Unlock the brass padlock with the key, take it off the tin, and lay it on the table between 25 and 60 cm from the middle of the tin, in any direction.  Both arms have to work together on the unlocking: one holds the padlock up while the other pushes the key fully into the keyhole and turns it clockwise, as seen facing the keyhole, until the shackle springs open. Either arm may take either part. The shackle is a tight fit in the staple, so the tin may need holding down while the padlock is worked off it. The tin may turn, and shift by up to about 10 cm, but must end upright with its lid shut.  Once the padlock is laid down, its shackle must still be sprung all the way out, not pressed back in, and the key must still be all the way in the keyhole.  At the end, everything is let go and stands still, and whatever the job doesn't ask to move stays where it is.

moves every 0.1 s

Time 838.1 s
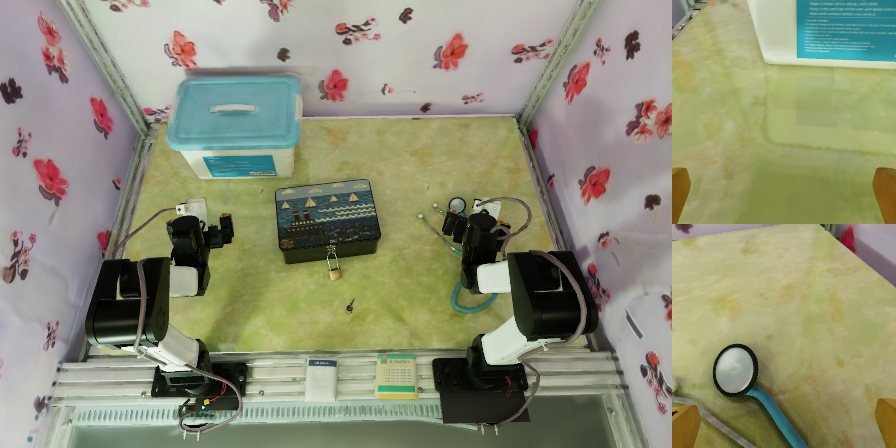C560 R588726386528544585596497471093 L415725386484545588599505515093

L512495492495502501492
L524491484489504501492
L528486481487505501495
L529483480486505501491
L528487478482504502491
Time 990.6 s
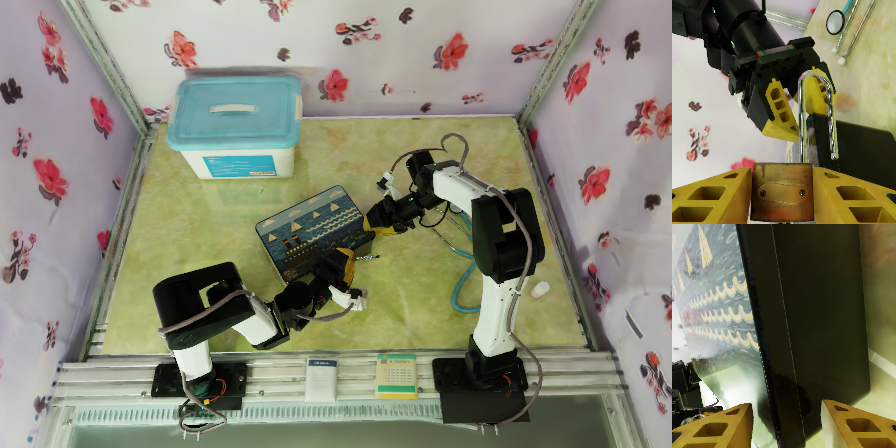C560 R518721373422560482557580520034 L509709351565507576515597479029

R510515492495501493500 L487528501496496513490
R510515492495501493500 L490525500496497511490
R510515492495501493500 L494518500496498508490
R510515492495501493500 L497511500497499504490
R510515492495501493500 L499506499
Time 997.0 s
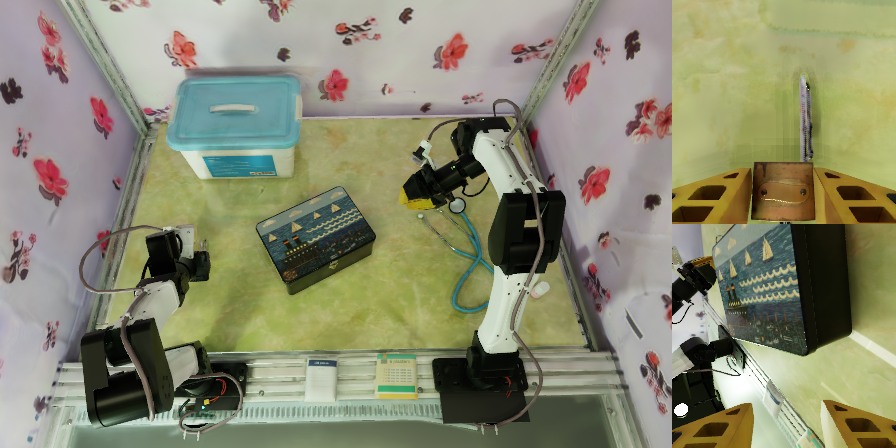C560 R537698377423561480558579520034 L412734360494578563600500509029

L499510501499504499490
L499512499498504499490
L500513498497504499490
L501512497497504499490
L502510498497505499490
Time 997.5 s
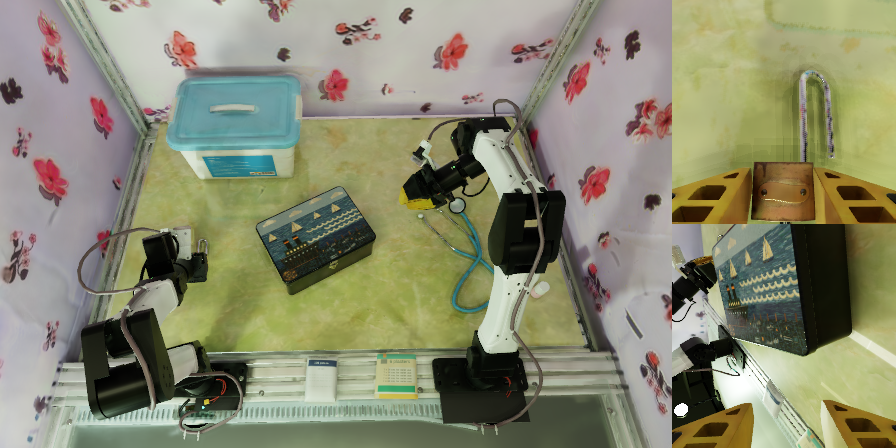C560 R537698377423561480558579520034 L410736360494578562599499511029

L503508498498505500490
L504507499498505500490
L504507499498505500490
L504507499498504499490
L504507499498504499490
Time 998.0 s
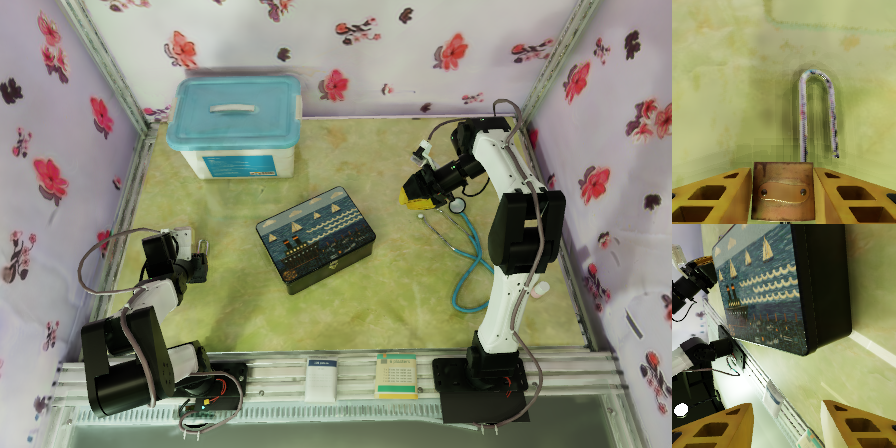C560 R537698377423561480558579520034 L410737360495578562600499509029

L504505499498504499490
L503503499
L501501500
L501501500
hold
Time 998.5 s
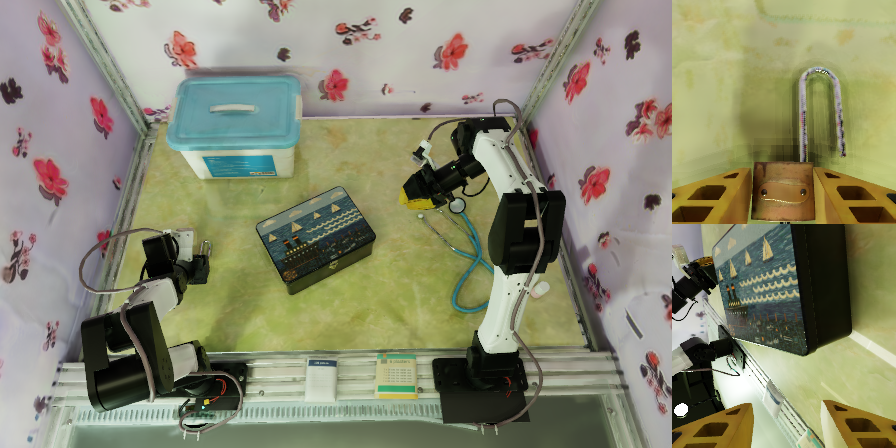C560 R537698377423561480558579520034 L411738360497579561600499506029

hold
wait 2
L501500501500499500514
L503501503500499500509
L502500503500499500517
L501500502500499500508
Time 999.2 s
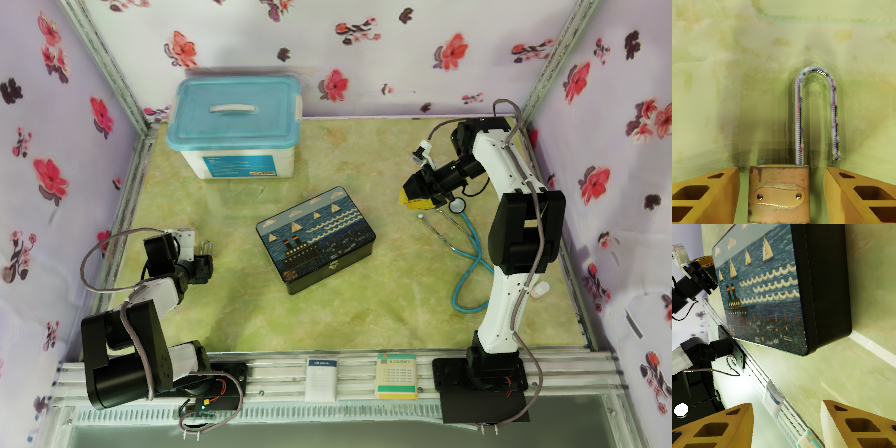C560 R537698377423561480558579520034 L412738360498579561600499505044

L499499501500498500505
hold
hold
hold
L499496500500498501508
L499492500500499501508
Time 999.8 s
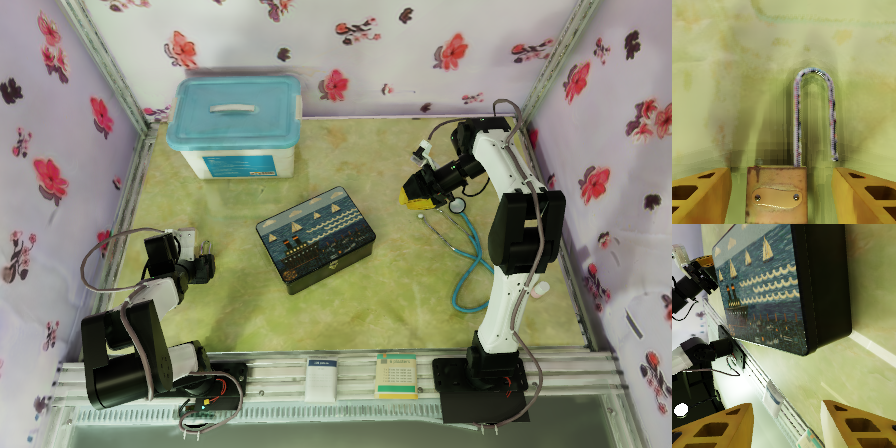C560 R537698377423561480558579520034 L412738360498579561600498506050

L498481496500499501511
L497469492500499501507
L497457486500499501508
L498454478498499500505
L499461470494499499500
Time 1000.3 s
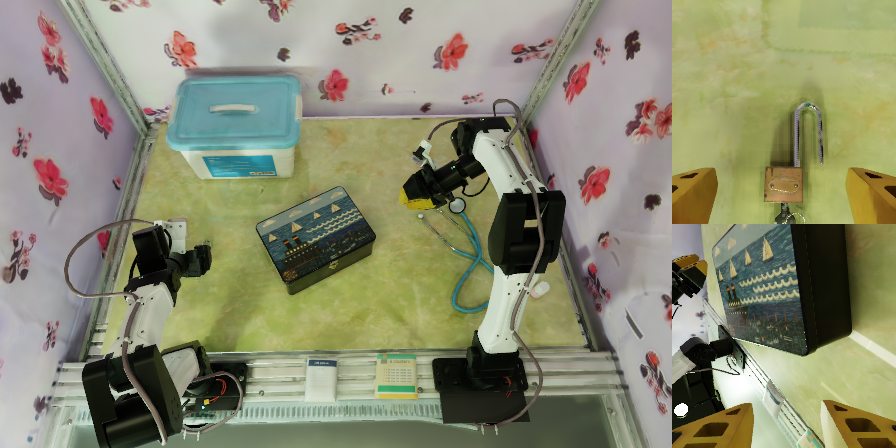C560 R537698377423561480558579520034 L411724360495574567600500507065

L502469465492501498500
L505481468491502498500
L507488471491503498500
L507496479492503498500
L505499485494503498500
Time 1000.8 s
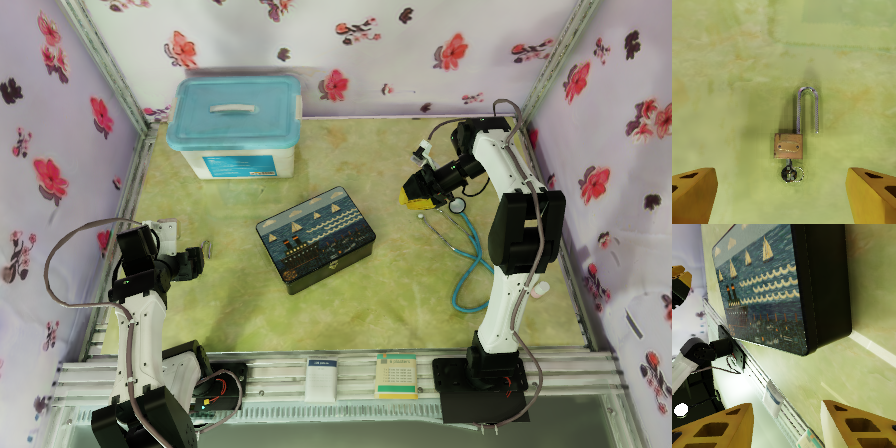C560 R537698377423561480558579520034 L411714352495577563600500508065

L504499490496502498500
L503497493498502499500
L503496495
L503495496
L502495497
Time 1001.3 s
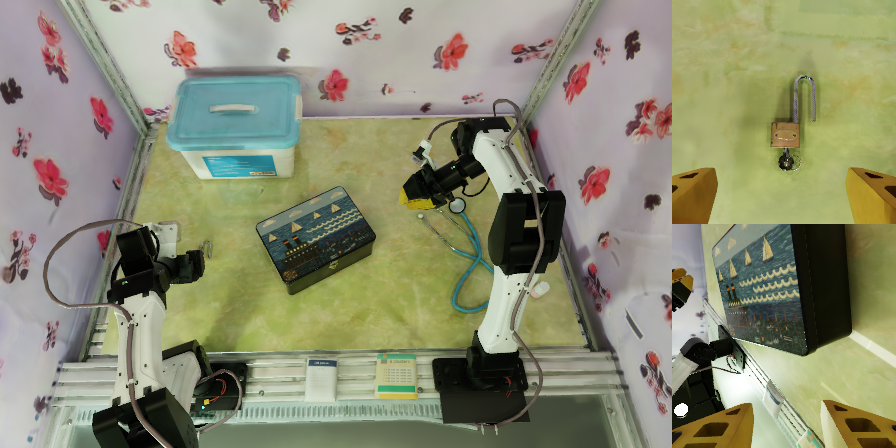C560 R537698377423561480558579520034 L411715351496579561600499508065

L501497498
L500499498
hold
hold
hold
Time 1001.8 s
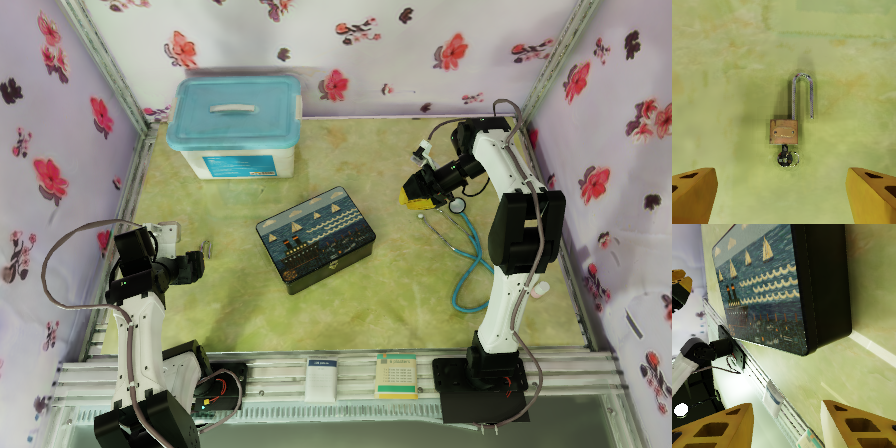C560 R537698377423561480558579520034 L412714350497579561600499507065

hold
L498502501498492498500
L497504502495484496500
L496505502493479494500
L495507502491475493500
L493509501490473492500
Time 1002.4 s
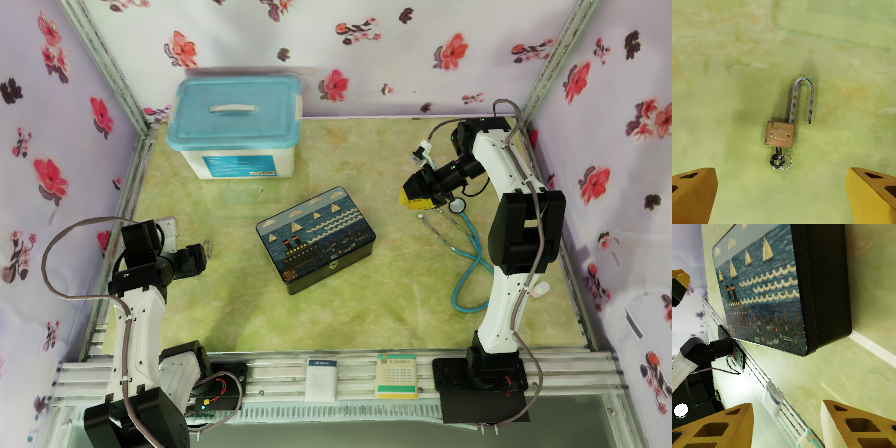C560 R537698377423561480558579520034 L412714352493582557598493521065

L493510500490472492500
L493510499490472492500
L494509499491472493500
L494509499491472493500
L495510498490472493500
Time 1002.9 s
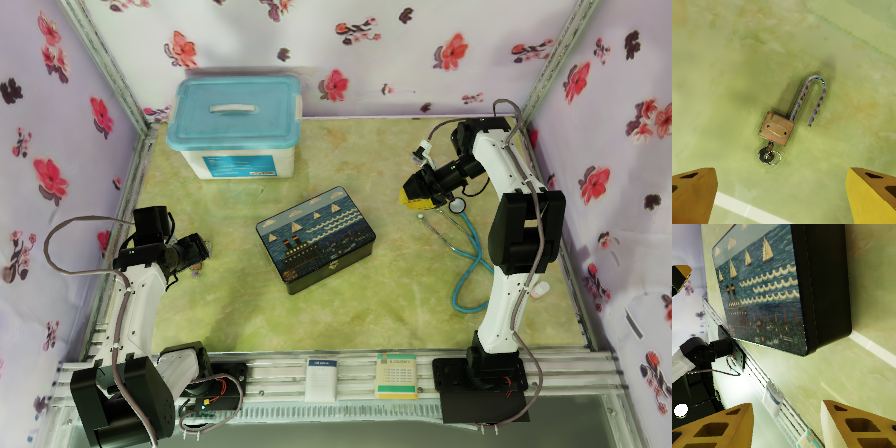C560 R537698377423561480558579520034 L412716353490588546588486545065

L495510497490472493500
L495510497489472494500
L495511496489472494500
L495511496489473494500
L496511495489473494500
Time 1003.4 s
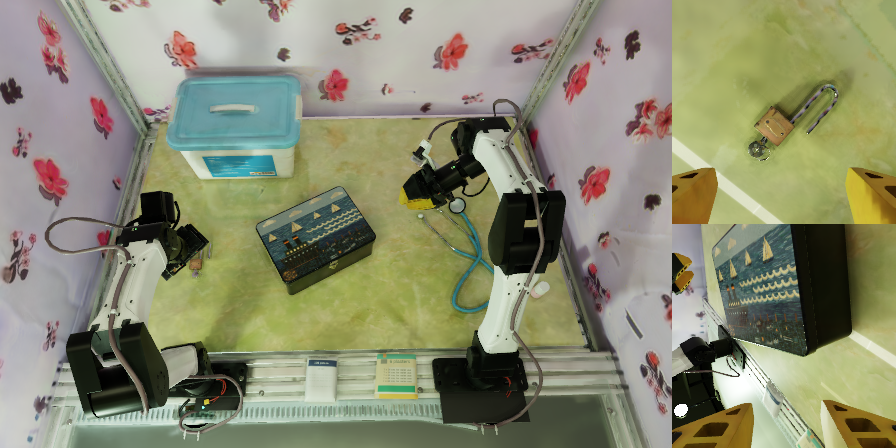C560 R537698377423561480558579520034 L412718355489593534569483570065

L496511495488473494500
L497511495488473494500
L497511494487474494500
L498512493487474494500
L498512493487474494500
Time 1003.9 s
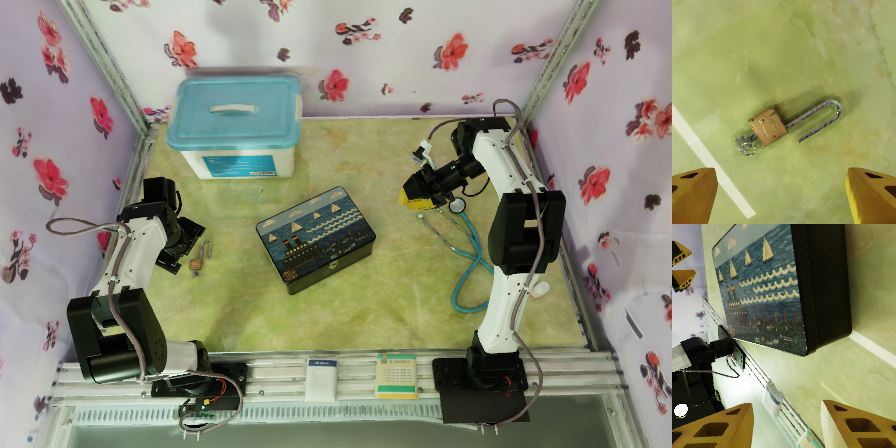C560 R537698377423561480558579520034 L412719358491597522543484589065

L499516492487474493500
L500519492487474493500
L500523490487475493500
L500523488488477493500
L500522488489480494500
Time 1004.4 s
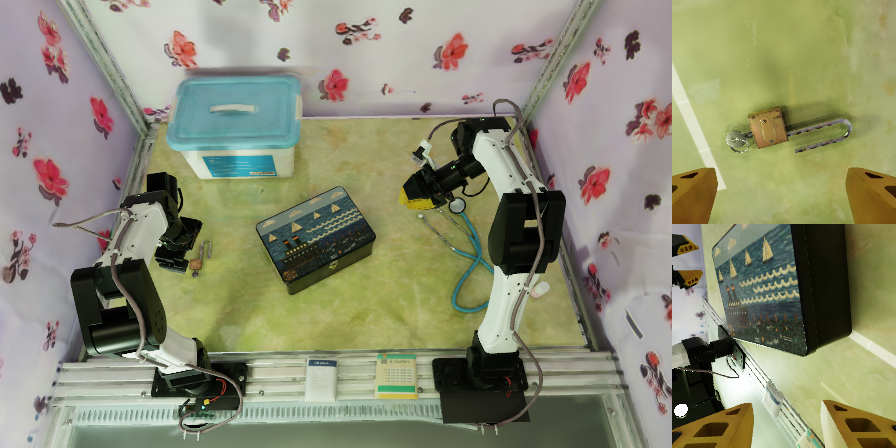C560 R537698377423561480558579520034 L412724359495599511517490598065

L500516488491486496500
L501515489491488497500
L500515489491489498500
L499517489490489497500
L499517489490488497500
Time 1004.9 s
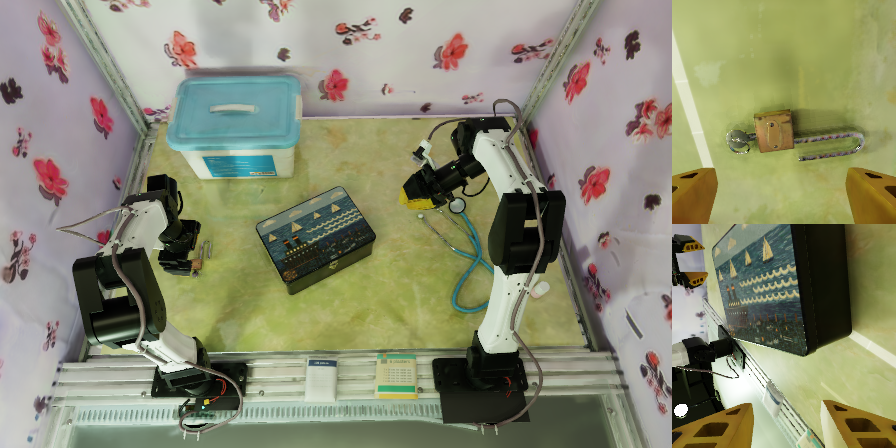C560 R537698377423561480558579520034 L412728359499600506505494600065

L499516489491489498500
L500513490492491499500
L500510490493494499500
L499509490493495500500
L499508490494496500500
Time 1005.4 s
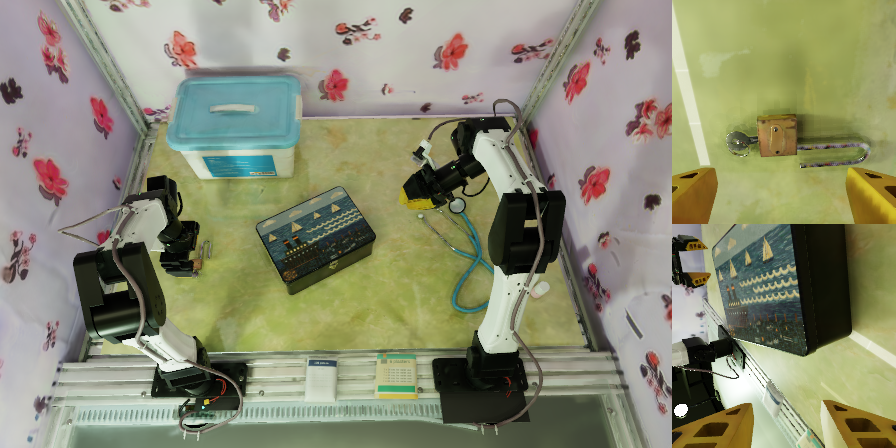C560 R537698377423561480558579520034 L412729358500600504499496600065

L499508490494496500500
L499509490494497500500
L499508490494497500500
L499506491495498500500
L500503492496499501500
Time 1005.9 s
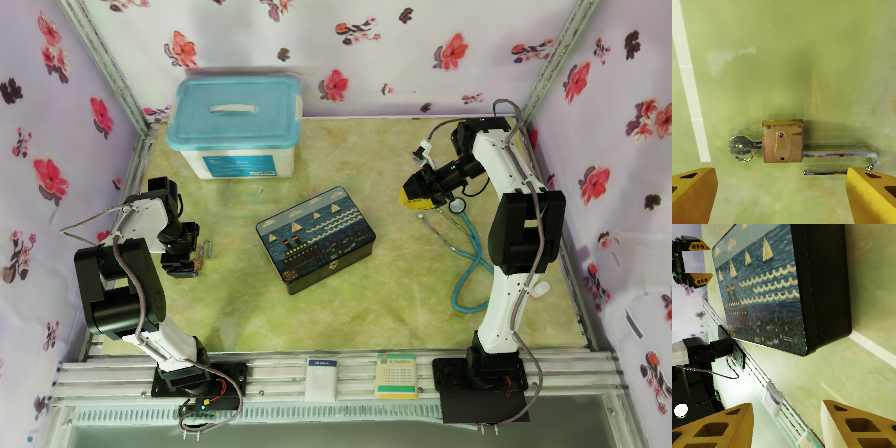C560 R537698377423561480558579520034 L412731358501600502496498600065

L500502493497500500500
L500502494
L500502496
L500502497
L500502497
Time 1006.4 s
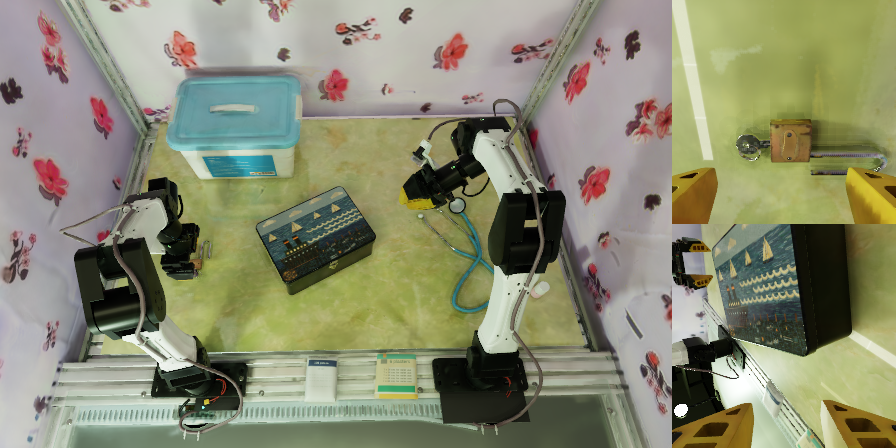C560 R537698377423561480558579520034 L412731357501600500495500600065

L500501498
L500501498
L500501498
L500501498
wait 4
L498502500
L497505499
L496507498
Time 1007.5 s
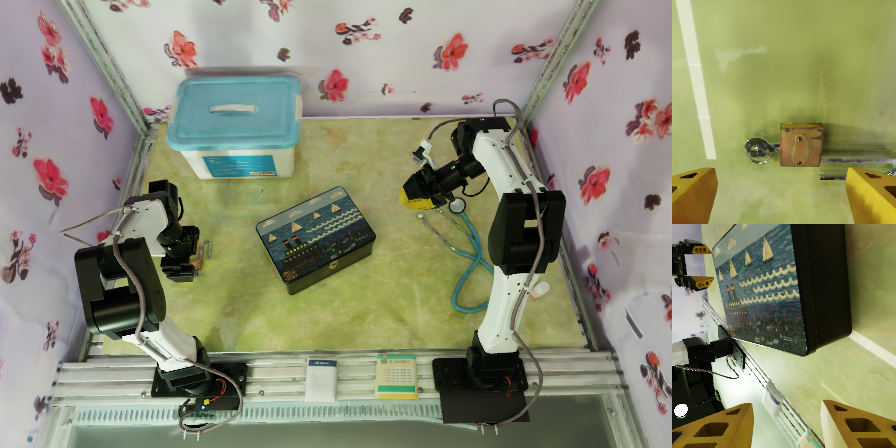C560 R537698377423561480558579520034 L412732355502600498495502600065

L495506500
L496507504
L497508507503501501500
L497510509504501501500
L497509510504501501500
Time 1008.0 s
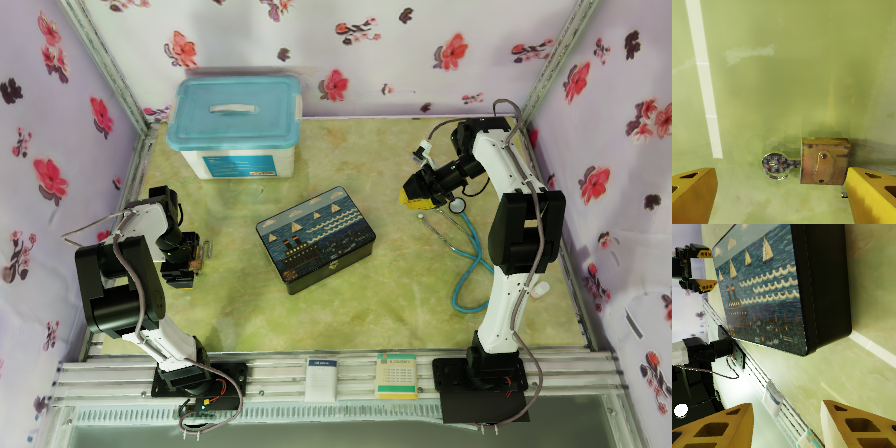C560 R537698377423561480558579520034 L411735352502600495495505600065

L497509512505501502500
L497509512505501502500
L500500500500500500500
L500500500
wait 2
L500498501502500501508
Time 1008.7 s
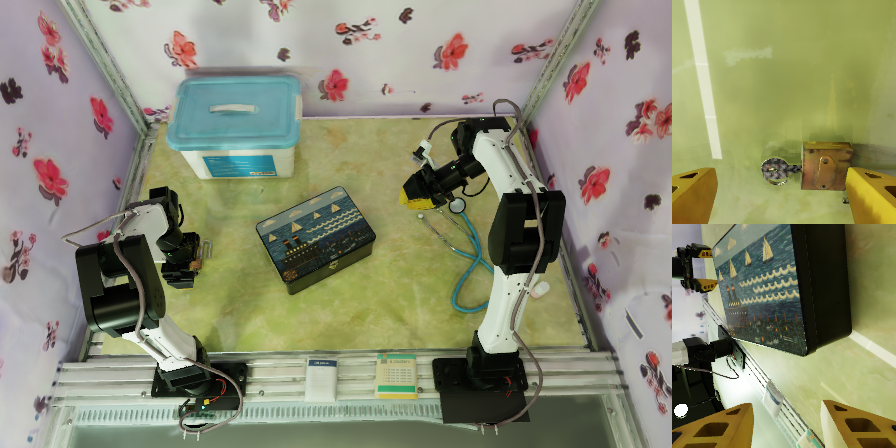C560 R537698377423561480558579520034 L411735352502600495495505600067

L499496502504500502508
L498497506505500502500
L497497510505500502500
L496497514505500502500
L496497515505500502500
L496498517506500502500
L495499519506500502500
L495502519506500502500
L495505518506500502500
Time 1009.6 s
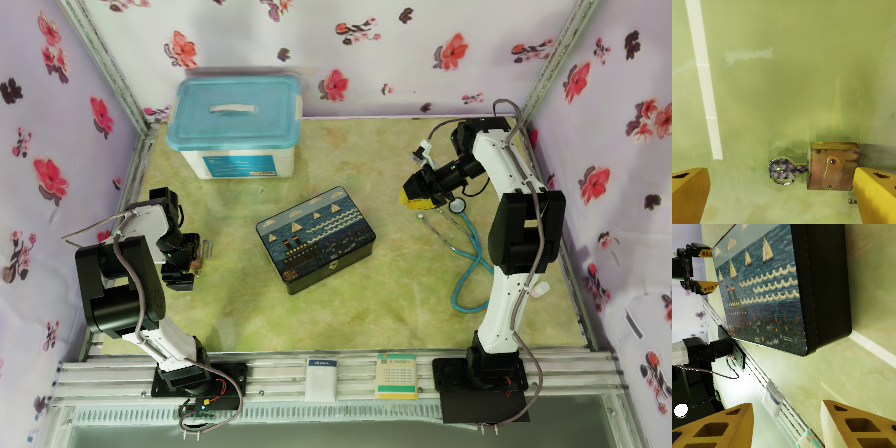C560 R537698377423561480558579520034 L411735352502600495495505600072

L496505518506500502500
L496507516506500502500
L496509514505500502500
L497511511504500502500
L498512508503500501500
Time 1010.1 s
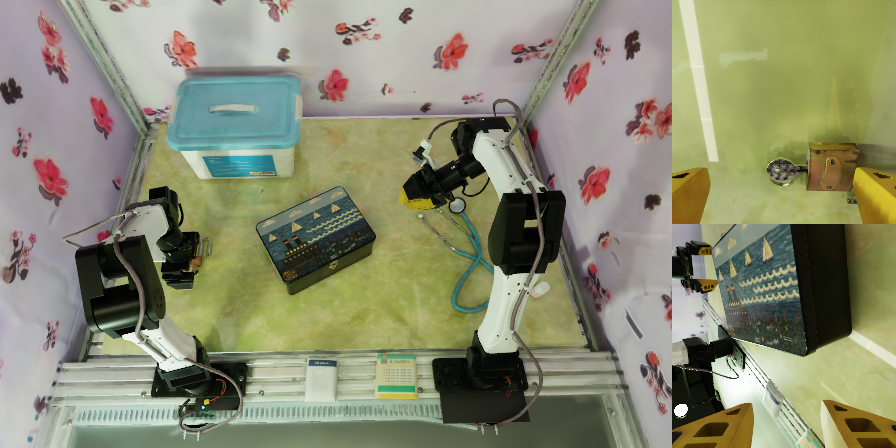C560 R537698377423561480558579520034 L411736353501600497495503600072

L498511507
L500500500500500500500
hold
L500499500
hold
L500498500
L500498500
L500492499
L500486499
L499483504501500501500
L498481509503500501500
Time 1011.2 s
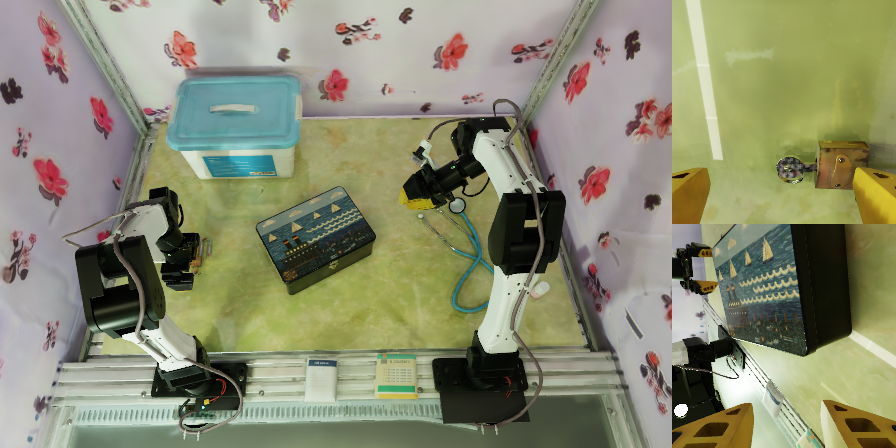C560 R537698377423561480558579520034 L411735352501600495495505600072

L495483518505500502500
L495486523506500502500
L495492521505500502500
L497498517504500501500
L498503513504500501500
